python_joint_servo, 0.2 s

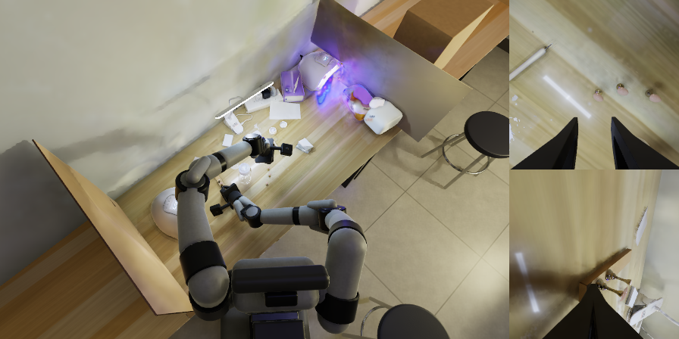R joints -33 10 -88 -85 -38 42 -3, 419 163 15, 68 50 -54, 43 32 84, 0. L joints -73 11 -84 -66 24 28 -49, 503 -30 104, 3 -24 -97, -99 14 -7, 27. Camera -39 50 1174, 42 -2 -91, -4 -100 0
right.servo_j([-0.579, 0.168, -1.533, -1.483, -0.668, 0.741, -0.052])
right.gripper.move(0.000)
left.servo_j([-1.278, 0.184, -1.458, -1.158, 0.414, 0.482, -0.855])
left.gripper.move(0.027)

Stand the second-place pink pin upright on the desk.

right.servo_j([-0.578, 0.169, -1.537, -1.480, -0.661, 0.744, -0.068])
left.servo_j([-1.423, 0.383, -1.527, -1.279, 0.364, 0.190, -0.975])
left.gripper.move(0.028)
